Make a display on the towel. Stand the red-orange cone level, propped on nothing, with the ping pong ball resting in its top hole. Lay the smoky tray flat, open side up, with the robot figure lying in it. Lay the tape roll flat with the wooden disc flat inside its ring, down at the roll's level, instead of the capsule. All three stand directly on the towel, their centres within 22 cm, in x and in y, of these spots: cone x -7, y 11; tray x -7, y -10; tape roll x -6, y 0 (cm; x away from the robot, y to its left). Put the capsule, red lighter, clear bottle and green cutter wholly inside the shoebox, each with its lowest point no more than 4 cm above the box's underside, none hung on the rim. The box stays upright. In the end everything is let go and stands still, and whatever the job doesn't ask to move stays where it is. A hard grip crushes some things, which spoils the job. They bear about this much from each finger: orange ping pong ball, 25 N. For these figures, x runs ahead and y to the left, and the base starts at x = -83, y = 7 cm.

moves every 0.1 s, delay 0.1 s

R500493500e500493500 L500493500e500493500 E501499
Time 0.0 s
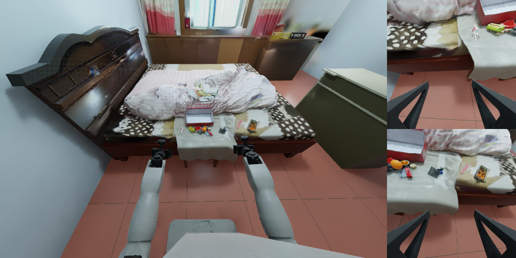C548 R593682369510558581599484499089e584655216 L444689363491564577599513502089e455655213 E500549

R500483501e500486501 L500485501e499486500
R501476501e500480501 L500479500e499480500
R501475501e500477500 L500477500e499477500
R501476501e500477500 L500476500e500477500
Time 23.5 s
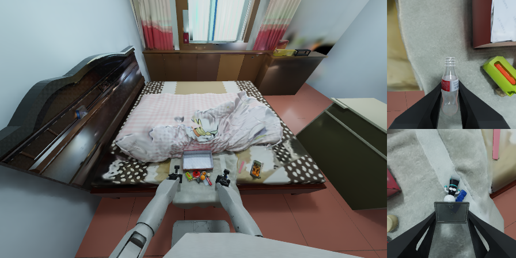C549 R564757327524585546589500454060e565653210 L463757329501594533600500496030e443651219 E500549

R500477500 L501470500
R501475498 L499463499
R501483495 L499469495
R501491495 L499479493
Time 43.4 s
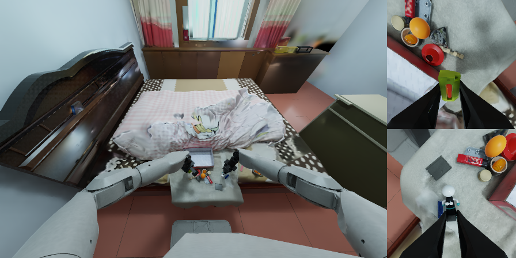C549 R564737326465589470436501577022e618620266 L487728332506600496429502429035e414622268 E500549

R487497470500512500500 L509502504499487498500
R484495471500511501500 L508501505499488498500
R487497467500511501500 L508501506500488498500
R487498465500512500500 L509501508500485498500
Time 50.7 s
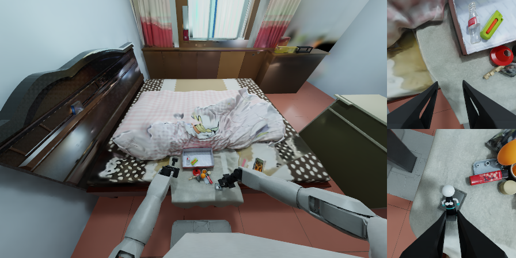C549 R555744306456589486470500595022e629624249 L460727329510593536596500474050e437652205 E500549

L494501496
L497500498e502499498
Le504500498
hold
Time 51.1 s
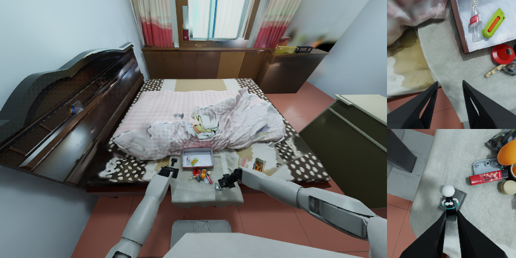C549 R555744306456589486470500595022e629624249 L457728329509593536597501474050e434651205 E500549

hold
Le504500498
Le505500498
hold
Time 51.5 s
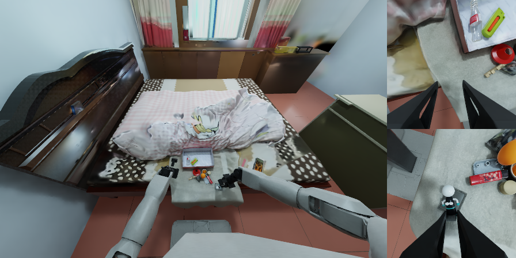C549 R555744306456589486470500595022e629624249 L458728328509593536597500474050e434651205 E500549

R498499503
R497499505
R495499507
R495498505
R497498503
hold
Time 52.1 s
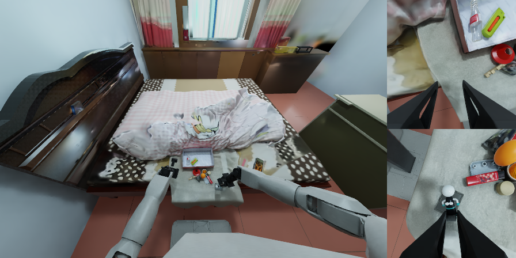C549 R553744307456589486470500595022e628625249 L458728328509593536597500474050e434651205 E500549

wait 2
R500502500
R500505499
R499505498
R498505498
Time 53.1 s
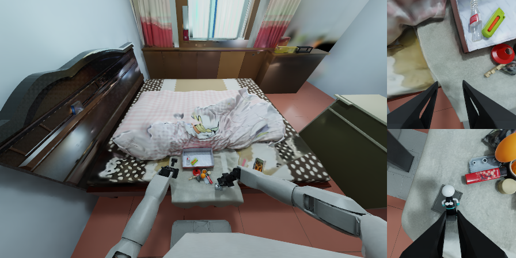C549 R554746308456589486471500596026e626626250 L458728328509593536597500474050e434651205 E500549

R499501498500500500512
R499501498
R499501498
R499501498
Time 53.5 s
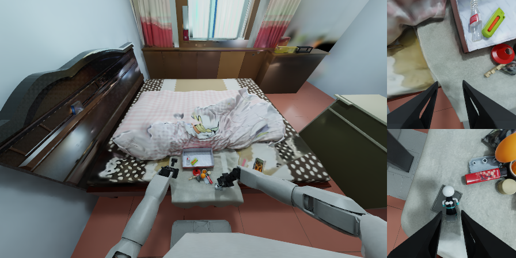C549 R553746308456588486471500596038e626626250 L458728328509593536597500474050e434651205 E500549

hold
hold
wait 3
R500488500
R500477500
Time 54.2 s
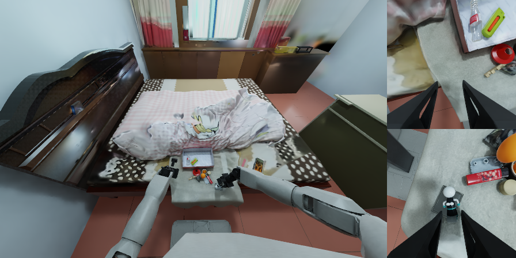C549 R553746308456589486471500596038e626626250 L458728328509593536597500474050e434651205 E500549

R495461503501498499519
R496454507501498498519
R485465518502495498511
R474481524503493497500
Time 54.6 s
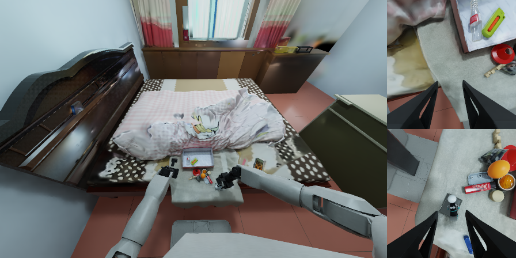C549 R549732308457589484467501594056e629622251 L458728328509593536597500474050e434651205 E500549

R466492524503492497500
R458495518501491498500
R459496519501491497500
R463496522502492497500
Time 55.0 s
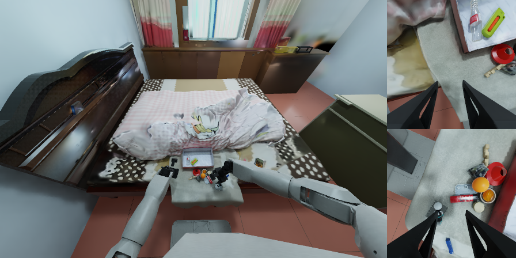C549 R536732314464591481457501590056e621623259 L458728328509593536597500474050e434651205 E500549

R477494517502496499500e479505511
R481495514502496499500e482504509
R484499510501496498500
R485502507500495497500
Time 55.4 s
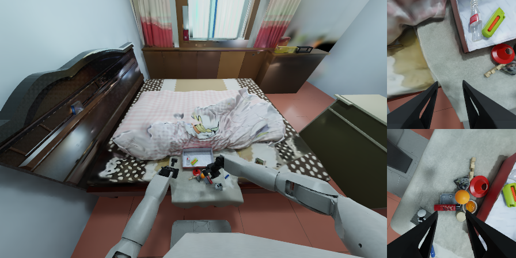C549 R528731321467593482451500587056e612625265 L458728328509593536597500474050e434651205 E500549

R481497509501495498500
R482494511501496499500
R488494510
R493496508501498499500
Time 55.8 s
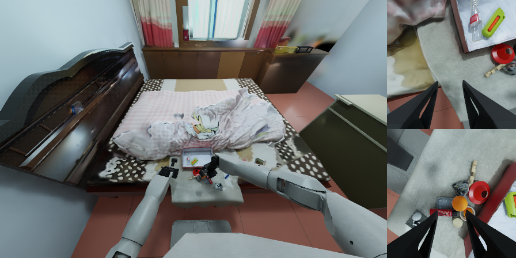C549 R522732322470593481447501585056e607626268 L458728328509593536597500474050e434651205 E500549

R495498505
R496498506501498499500
R495497506
R492496506500497499500
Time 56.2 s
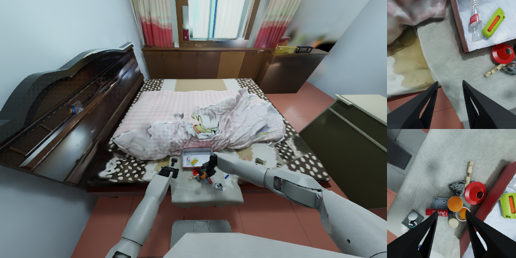C549 R520732324471594481446500584056e604626269 L458728328509593536597500474050e434651205 E500549

R492497505
R495497505
R499497503
R502498502
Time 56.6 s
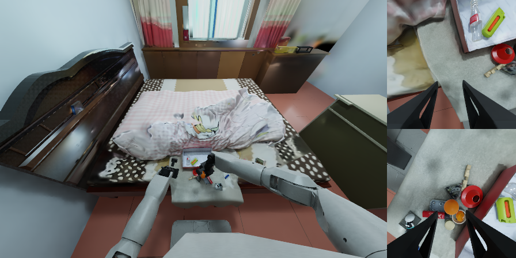C549 R517731325472594480444501583056e601626271 L458728328509593536597500474050e434651205 E500549

R503498503
R501498502
R501498501
hold
hold
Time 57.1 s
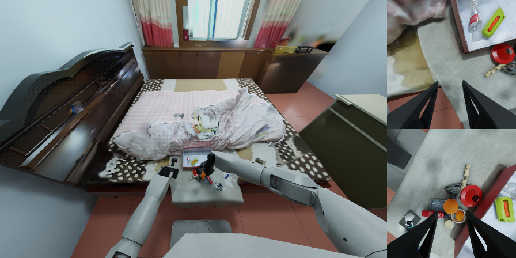C549 R518731325472594480444501583056e601626271 L458728328509593536597500474050e434651205 E500549

hold
R499503500
R500508499
R500509499
R498507497
R496507496
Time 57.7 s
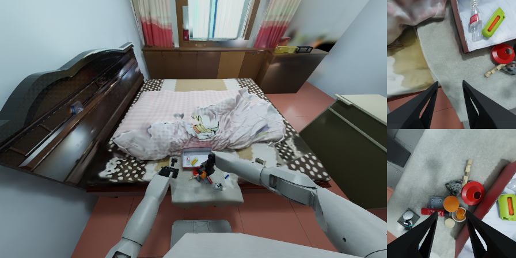C549 R519733326473594480444501583056e600627271 L458728328509593536597500474050e434651205 E500549

R496508496
R498510496
R497507496
R497504497
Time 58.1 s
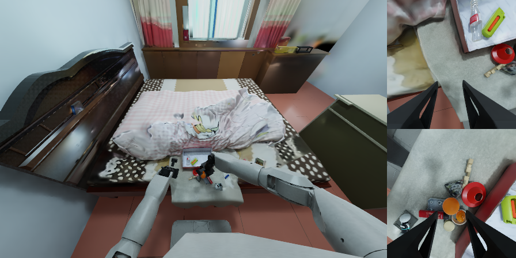C549 R519736326473594480444501583056e599627271 L458728328509593536597500474050e434651205 E500549

R497501497
R498501498
R499501498
R499501498
R499501498
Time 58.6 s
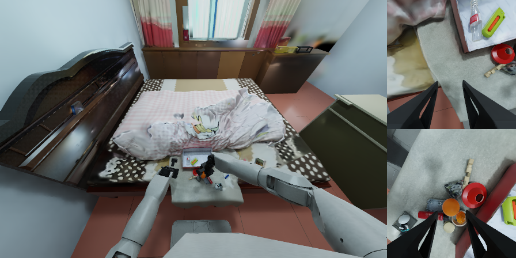C549 R519736325473594480444501583056e599628271 L458728328509593536597500474050e434651205 E500549

R499500498
hold
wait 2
R498504499
R497509498
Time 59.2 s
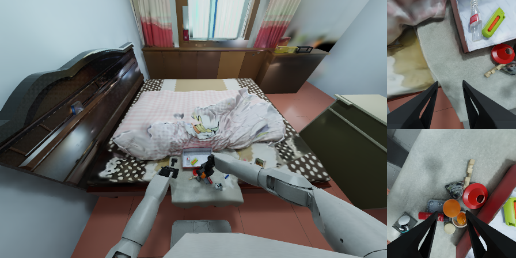C549 R518737325472594481444501583056e598628270 L458728328509593536597500474050e434651205 E500549

R497513497
R497514496
R498512498
R499510499
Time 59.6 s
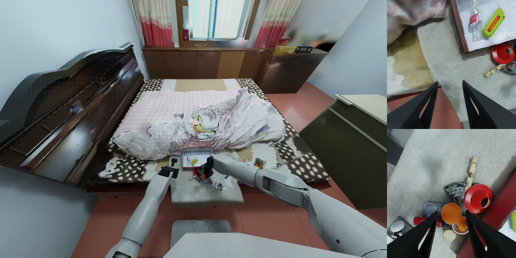C549 R518742324472594480444501583056e595630270 L458728328509593536597500474050e434651205 E500549

R499505500501500501495
R500501500501500500495
R502499499500500500495
R502499500500500500495
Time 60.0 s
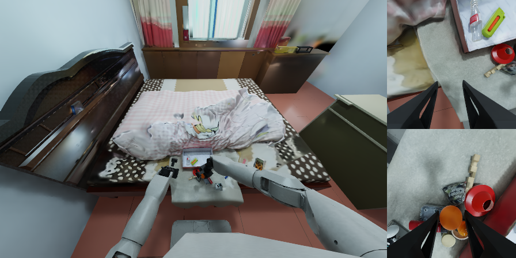C549 R517744324472594481444500583051e593630269 L458728328509593536597500474050e434651205 E500549

R501499500500500500495
R501499500500500500495
R501499501500500500495
R501499500500500500495
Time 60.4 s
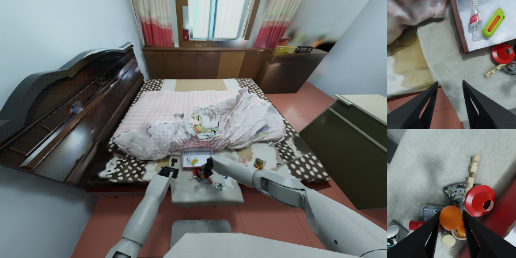C549 R517744324472594481444500583042e593630269 L458728328509593536597500474050e434651205 E500549

R500499500500500500495
R500499500500500500495
R501499500500500500495
R501499500500500500495
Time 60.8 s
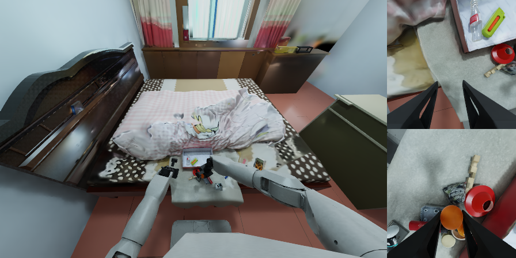C549 R517744324472594481444500583040e594630269 L458728328509593536597500474050e434651205 E500549

R501490500500500500507
R501481500
R505466500500503499500
R509457502500505499500
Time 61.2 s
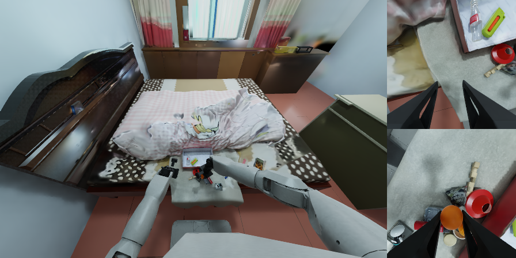C549 R516739321472594481444501583040e598629269 L458728328509593536597500474050e434651205 E500549

R517466501500511500500
R524482498501516500500
R529497491500519500500
R530506481498519499500
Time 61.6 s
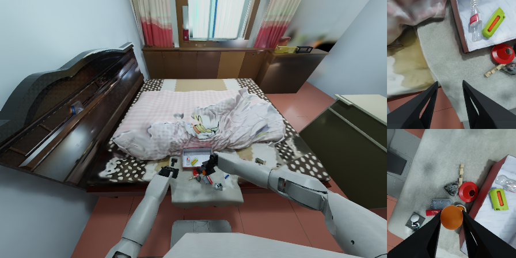C549 R522727324468594489461498592040e610626265 L458728328509593536597500474050e434651205 E500549

R528506480498518499500
R524502484499518500500
R514499492500511501500e513504480
R514501492499509500500e510503481
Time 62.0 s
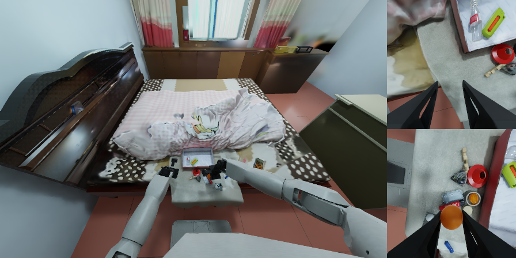C549 R531729318466594495483499599040e619628255 L458728328509593536597500474050e434651205 E500549

R513501492499511500500
R512501489499511500500
R510502491499507500500
R510502494499506499500
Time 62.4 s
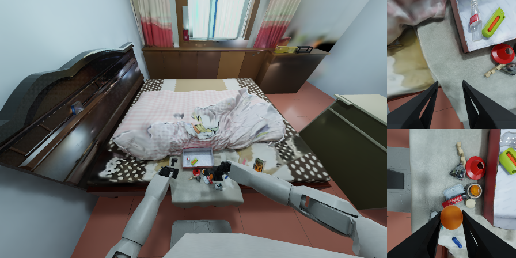C549 R535729315466594498495500600040e623629249 L458728328509593536597500474050e434651205 E500549

R508499497500506500500
R507498498500506500500
R509500495500506500500
R507501495499505500500
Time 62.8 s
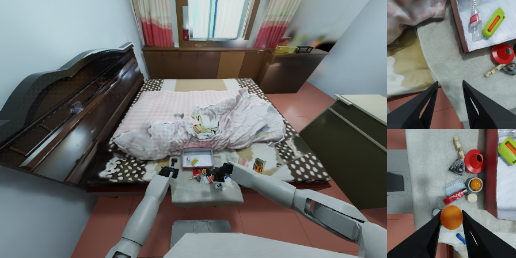C549 R537729315466594502503499600040e625629246 L458728328509593536597500474050e434651205 E500549

R506501495499504500500
R506500497500505499500
R504498499500503500500
R502499498
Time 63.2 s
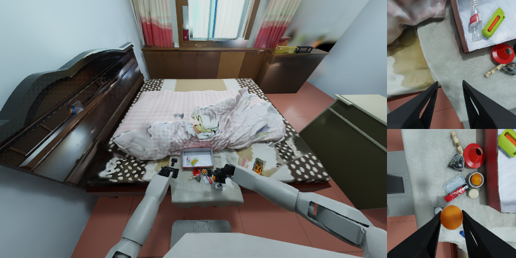C549 R539729314466594503508499600040e626629244 L458728328509593536597500474050e434651205 E500549

hold
hold
hold
L509500502500500500534
L518501503500501500534
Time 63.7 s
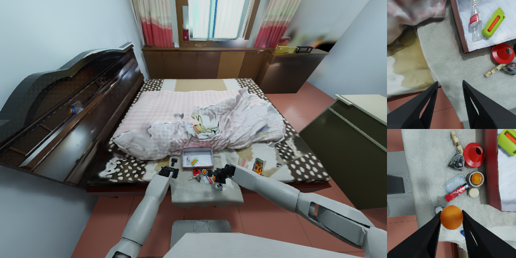C549 R539729314466594503508500600040e626629244 L458728328508593536597501475063e435651205 E500549

L531502505500502499521
L536501509
L533500510501501499500
L536500508501502499500
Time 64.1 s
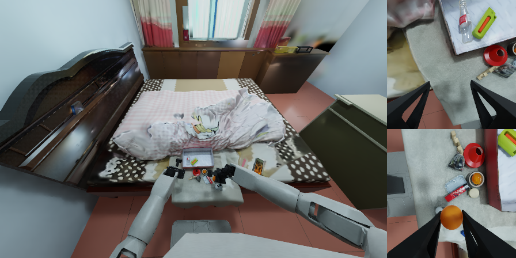C549 R539729314466594503508500600040e626629244 L470729329510593535596500472083e439652207 E500549

L534501508501502500500
L532502509
L537501510501502499500
L540500510
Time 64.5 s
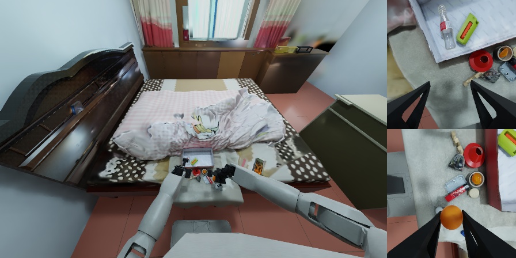C549 R539729314466594503508500600040e626629244 L482731331511593535595500470083e447653211 E500549

L536500510501502499500
L531499509e512499513
L525499508501501500500e508499512
L519499508
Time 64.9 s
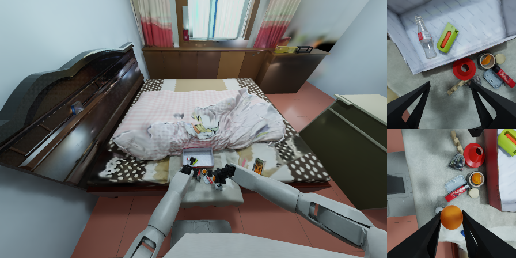C549 R539729314466594503508500600040e626629244 L496732332513593535594500467083e453654214 E500549

L513500507501501500500
L513499506
L509497505
L509498504
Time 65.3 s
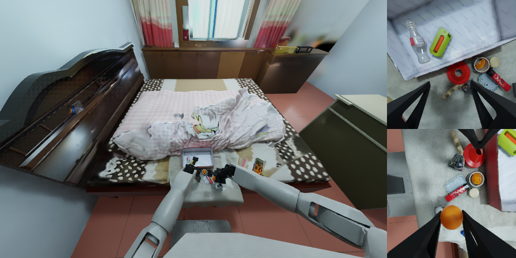C549 R539729314466594503508500600040e626629244 L498733334512593535594500467083e455654216 E500549

L510498504
L510499504
L510498505e498498508
L510498504501501500500e496498508
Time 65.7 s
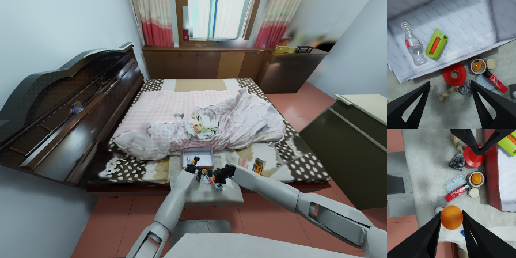C549 R539729314466594503508500600040e626629244 L502733334512593535595500467083e456654217 E500549

L506497504
L496498505
L495499505
L497499504
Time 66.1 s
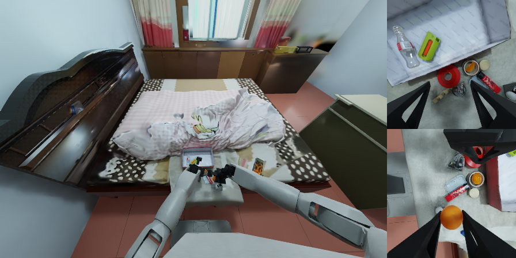C549 R539729314466594503508500600040e626629244 L505733334514593535594499466083e456653219 E500549

L499498503
L500498502
hold
hold
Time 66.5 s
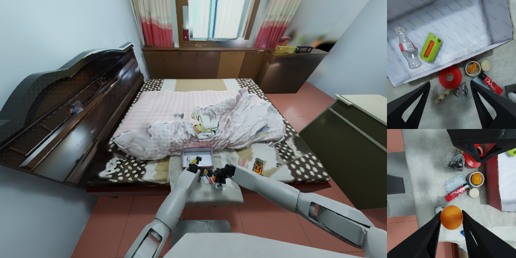C549 R539729314466594503508500600040e626629244 L504733335513593536594500466083e456653219 E500549

hold
L500505500499500501500
L500510500497500501500
L500512501497500501500
L502508501
L504506501498500500500
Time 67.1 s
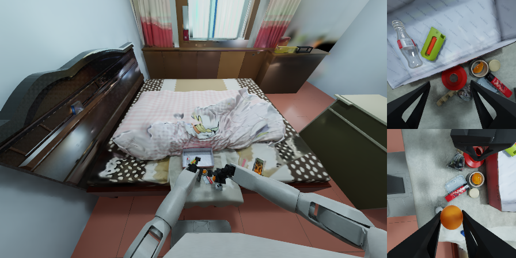C549 R539729314466594503508500600040e626629244 L502737335511594533594501466083e456653222 E500549

L504506500e497498510
L504506500497501500500e496497511
L503505501
L497505502498500501500
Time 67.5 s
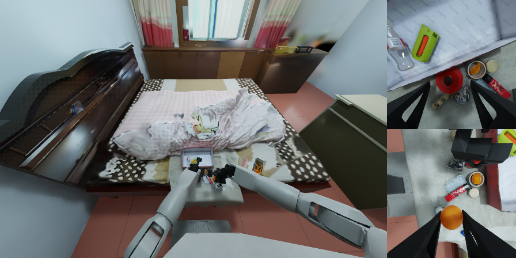C549 R539729314466594503508500600040e626629244 L505740335512595530594499465083e456653224 E500549

L498503500
hold
hold
hold
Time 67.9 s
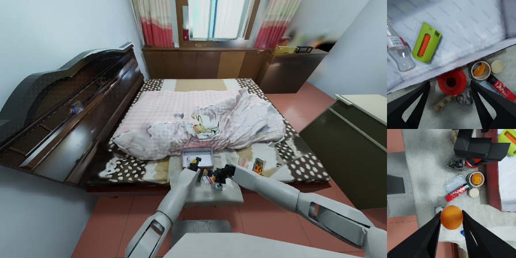C549 R539729314466594503508500600040e626629244 L503741335511595530594500465083e456652226 E500549

L502507498498500501500
L503515497496500502500
L503517498495500502500
L504514501496500501500
L503506502498500500495
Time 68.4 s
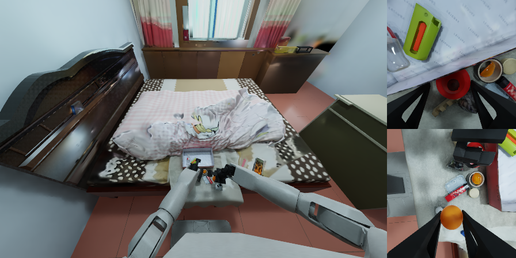C549 R539729314466594503508500600040e626629244 L502747335508597524594501466083e458652229 E500549

L503501501500500499495
L502500499500500499492
L502500499500500500492
L502499499500500500492
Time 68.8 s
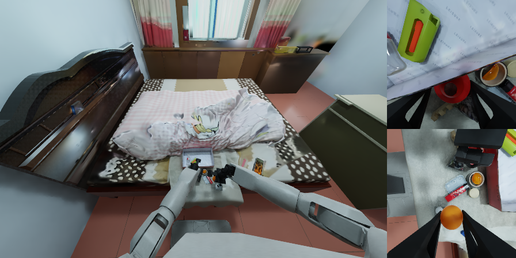C549 R539729314466594503508500600040e626629244 L502748335508597524594501466074e459652231 E500549

L503499499500500499492e496499501
L502499499500500500492e496499501
L501499499500500500492
L497499501500500500495
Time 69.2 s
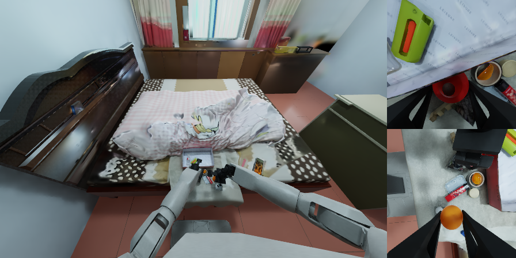C549 R539729314466594503508500600040e626629244 L504748334508597524594500466069e459652231 E500549

L499500500500500500506
L498492495502500500500
L499482492504500499500
L501468489508500497500
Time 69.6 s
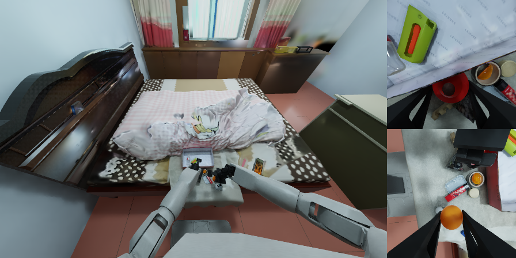C549 R539729314466594503508500600040e626629244 L504743335509596527594501465069e457652227 E500549

L500464484509500496500
L500469486507500496500
L499477492506500498500e480499483
L500488497503500499500e486498495
